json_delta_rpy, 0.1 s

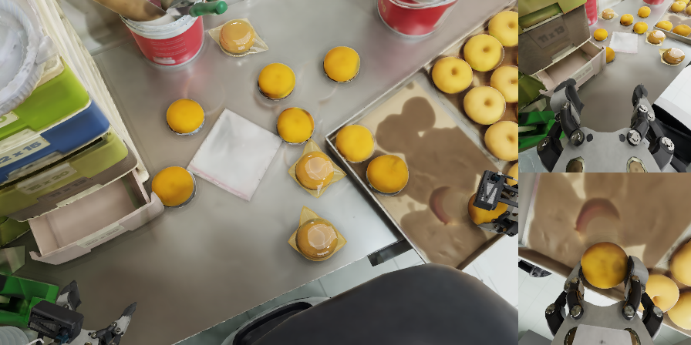R 184 -494 31, 32 28 -91, 66 -75 0, 74. L 329 247 178, 68 -62 -40, -67 -74 -1, 91. Camera 197 23 1001, 26 -12 -96, -42 -91 0

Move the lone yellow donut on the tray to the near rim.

{"right": {"position": {"x": -0.4, "y": -0.4, "z": -3.1}, "grip": 0.59}}
